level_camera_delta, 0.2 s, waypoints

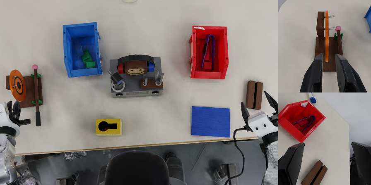R 325 740 175, -18 26 95, 74 -60 31, 62. L -381 800 182, -14 49 86, 99 0 16, 16. Camera 922, 0 97 26, 100 0 0

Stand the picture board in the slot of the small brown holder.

R500500500500500500501 L500494492500499499501
